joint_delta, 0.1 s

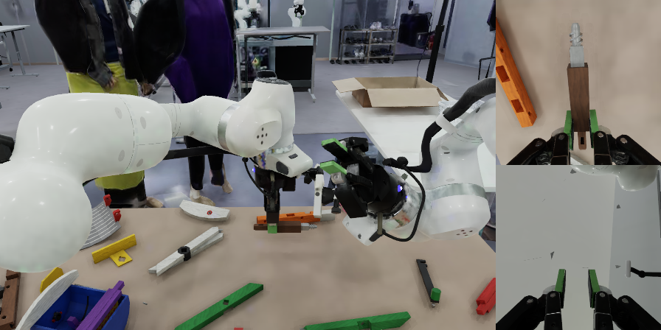R joints 16 19 -13 -125 100 40 -4, 399 -131 344, -40 66 64, -77 14 -62, 30. L joints -27 52 -18 -54 15 105 50, 628 -55 61, 0 -2 -100, -100 0 0, 20. Camera -90 -28 567, 90 3 -44, 3 -100 -2

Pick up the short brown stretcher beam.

R500500500500500500500499 L500501503488502513496480
